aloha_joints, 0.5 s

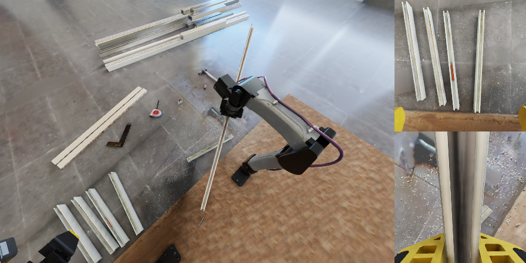R joints -5 82 86 -80 18 53, 272 -386 241, 18 -33 -93, -87 -50 1, 18. L joints 13 76 98 -84 6 11, 272 356 325, 48 1 -88, 2 -100 0, 93. Camera 128 -32 729, 32 -30 -90, -68 -74 0
[0.235, 1.335, 1.718, -1.460, 0.106, 0.188, 1.00, -0.085, 1.439, 1.496, -1.403, 0.319, 0.923, 0.20]

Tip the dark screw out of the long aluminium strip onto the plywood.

[0.235, 1.335, 1.718, -1.460, 0.106, 0.188, 1.00, -0.087, 1.434, 1.509, -1.410, 0.338, 0.926, 0.00]
